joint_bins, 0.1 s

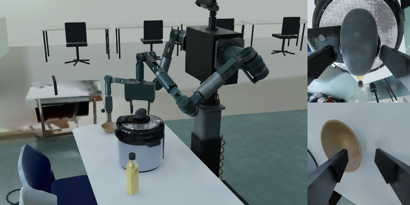R joints -78 80 122 -78 26 102 -19, 487 -440 54, 9 41 -91, -16 -89 -42, 47. L joints -138 -99 153 -90 -43 115 41, 433 71 302, 0 -1 -100, -88 48 -1, 80. Camera 939 1680 966, -32 -88 -34, -94 34 0

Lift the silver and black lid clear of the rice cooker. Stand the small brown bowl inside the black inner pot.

128 129 127 130 128 125 128 115 129 128 129 128 129 126 128 255
